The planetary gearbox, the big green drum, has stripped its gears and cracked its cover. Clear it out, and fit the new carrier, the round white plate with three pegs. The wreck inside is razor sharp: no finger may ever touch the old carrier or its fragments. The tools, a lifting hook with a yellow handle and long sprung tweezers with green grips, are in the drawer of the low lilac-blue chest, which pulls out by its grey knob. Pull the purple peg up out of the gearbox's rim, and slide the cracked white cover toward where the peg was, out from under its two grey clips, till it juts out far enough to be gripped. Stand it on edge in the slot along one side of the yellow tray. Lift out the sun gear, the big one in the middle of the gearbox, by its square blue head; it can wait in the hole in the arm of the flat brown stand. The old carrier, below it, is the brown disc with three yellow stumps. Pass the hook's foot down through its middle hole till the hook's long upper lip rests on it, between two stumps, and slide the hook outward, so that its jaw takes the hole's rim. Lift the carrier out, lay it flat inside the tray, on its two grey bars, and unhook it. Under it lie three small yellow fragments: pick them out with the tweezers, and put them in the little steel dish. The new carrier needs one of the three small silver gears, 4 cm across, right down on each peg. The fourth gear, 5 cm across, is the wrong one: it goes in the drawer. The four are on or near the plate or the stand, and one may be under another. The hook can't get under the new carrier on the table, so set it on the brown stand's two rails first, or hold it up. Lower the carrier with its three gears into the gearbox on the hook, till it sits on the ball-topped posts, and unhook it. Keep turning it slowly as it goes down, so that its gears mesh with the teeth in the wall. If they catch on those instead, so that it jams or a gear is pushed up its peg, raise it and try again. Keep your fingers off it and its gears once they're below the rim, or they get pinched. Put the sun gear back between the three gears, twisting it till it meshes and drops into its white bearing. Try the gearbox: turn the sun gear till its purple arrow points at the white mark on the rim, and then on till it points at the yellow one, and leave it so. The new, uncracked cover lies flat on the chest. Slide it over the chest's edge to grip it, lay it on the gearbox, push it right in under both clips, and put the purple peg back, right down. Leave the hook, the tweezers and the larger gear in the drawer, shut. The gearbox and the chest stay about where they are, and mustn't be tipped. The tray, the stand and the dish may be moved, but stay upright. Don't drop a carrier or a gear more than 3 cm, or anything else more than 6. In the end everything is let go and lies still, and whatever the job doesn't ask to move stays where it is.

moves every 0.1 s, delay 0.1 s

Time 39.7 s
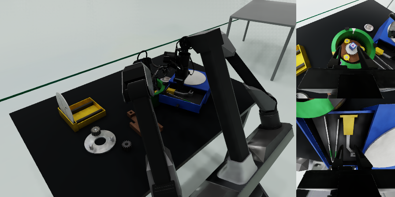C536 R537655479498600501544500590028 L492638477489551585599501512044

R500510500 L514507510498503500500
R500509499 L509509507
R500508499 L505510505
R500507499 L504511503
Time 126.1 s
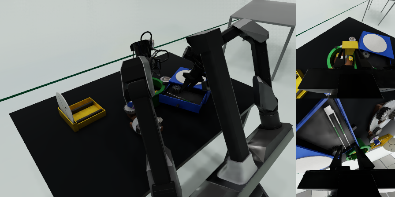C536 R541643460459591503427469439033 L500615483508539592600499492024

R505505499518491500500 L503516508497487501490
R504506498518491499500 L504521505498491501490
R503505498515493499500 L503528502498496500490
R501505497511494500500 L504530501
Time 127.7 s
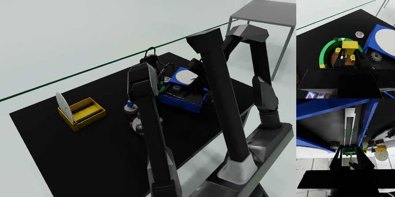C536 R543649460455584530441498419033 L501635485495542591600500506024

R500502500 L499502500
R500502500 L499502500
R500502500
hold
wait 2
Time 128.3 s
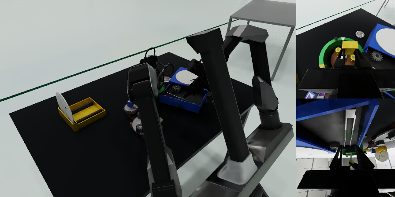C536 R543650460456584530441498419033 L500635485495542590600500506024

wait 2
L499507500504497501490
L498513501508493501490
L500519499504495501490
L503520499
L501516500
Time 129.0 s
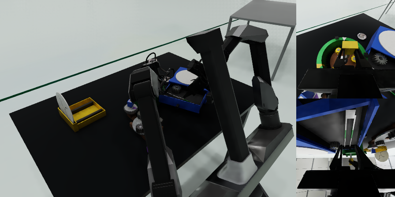C536 R543650460456584530441498419033 L501641485490536593599500511024

L499511500
R498509501499496501500 L496507499
R497516501498494501500 L494503499
R499514501498497500500 L494501499
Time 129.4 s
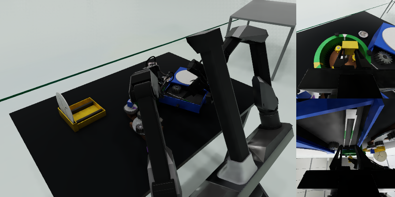C536 R542653461454584528445497417033 L499642486489535593599500512024

R500512500499498500500 L493501499
R499511499 L494501499
R500512499 L493501499
R500508499 L495501499
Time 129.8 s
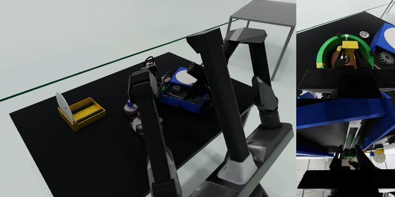C536 R542657461453584527446497416033 L497642485489535593599500512024

R500507499 L495501499
R500507499 L496501499
R500508498 L495501498
R500509498 L494501498
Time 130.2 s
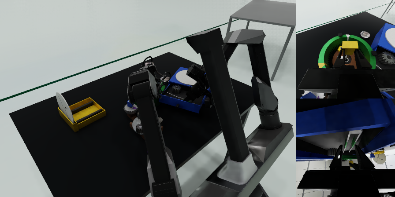C536 R542659461453584527446497416033 L496642485489535593599500512024

R500507499 L495501499
R500504499499499500485 L496500499
R501502499499499500485 L498501499
R501502498499499499492 L498501499
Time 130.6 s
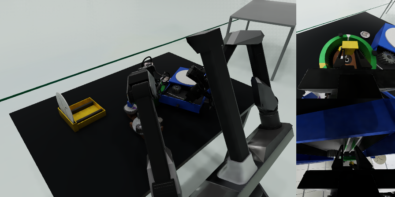C536 R541660461452584527446496416022 L495642485490535593599500511024

R502502498 L497501499
R502502498 L497501499
R502502498 L498501500
R502502498 L498501500
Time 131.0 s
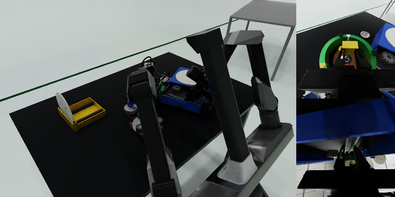C536 R541660461452584527446496416022 L495642485490535593599500511024

R502502498 L498501499
R502502499 L498501499
R502502499
R502502499
R501502499
R501502499
R501501499
hold
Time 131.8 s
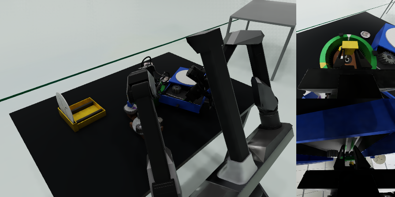C536 R541660461452584526446495416022 L495642485489535593599499512024

hold
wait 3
R501499500 L499497500500500498490
R500497501 L498494500
R499496501 L498493500500501497490
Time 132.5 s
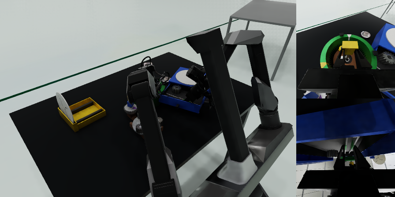C536 R541660461453585526447496415022 L494642485489536593599498512024

R498494501 L499490501501501496490
R497494502 L500491501502501497490
R496494503 L502492501
R496494503500501503500 L503493501
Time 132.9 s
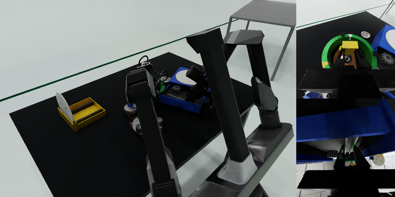C536 R542661460455585525448497415021 L493642485490537592599495513024

R496494503500501503500 L503493501
R496493502500502503500 L503493501
R496494502500502503500 L503493501
R496495503501501503500 L502494501
R496495502 L502494501
R497496502 L502494501
R498497501 L501495501
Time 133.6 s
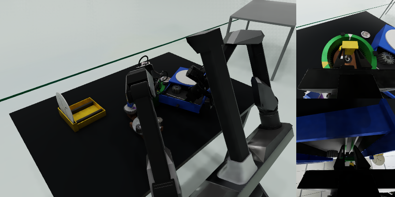C536 R542660460454585525447497415021 L493642484490538592599495512024

R498497501 L500495501
R499498501 L500495501
L500495501
L500496501
L500496501
L500496501
L500496501
L500496501
L500497501
L500498501
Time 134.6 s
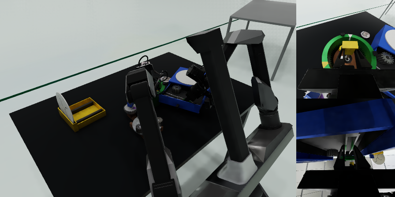C536 R541660461453584526447496415021 L493642484491537592599495512024

L500498500
hold
hold
hold
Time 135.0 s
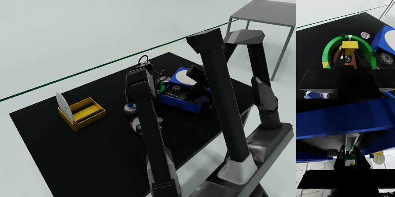C536 R541660461453584526447496415021 L493641485491537593599495512024

L500493500
L500486500
L500479500
L500476500
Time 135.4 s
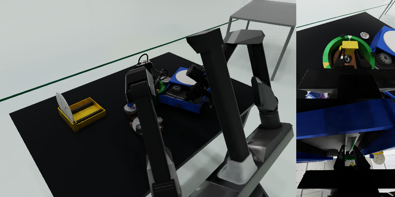C536 R541660461453584526447496415021 L493638484491537592599495512024

R500496500 L500474500
R499491500 L500472500
R499487499 L499466500
R498486500 L499461500
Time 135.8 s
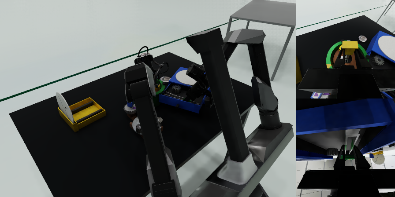C536 R541657461453585526448497415021 L493628484491538592599495512024

R499487500 L498460500
R499487500 L497461500
R499479499 L487472496500497500490
R499471499 L479482493500495500490
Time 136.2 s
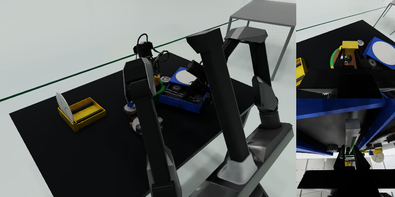C536 R541652461454585526448498415021 L492614484490537593599495512024

R501464498 L470493490500493501490
R504461497 L465499489499492501490
R505464496 L466502489499492500490
R505464496 L469503489499493500490
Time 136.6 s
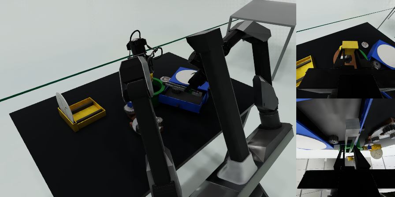C536 R543638460454585526447497415021 L480612481482537591598495521024

R507464495 L470504489499494500490
R507462494 L469505489500493500490
R505474495 L478503492500495500490
R503478496 L475505491499495500490
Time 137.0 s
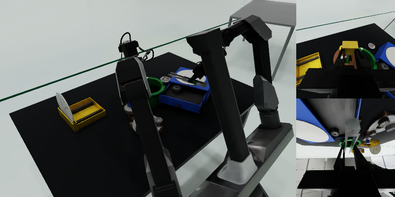C536 R545625459452584526447496415021 L470614477475537589596496529024

R506477495 L470507489499494499490
R503478495 L468507489499493500490
R501491496492513504500 L466507488499492501490
R499500497484527508500 L466507488500492500490
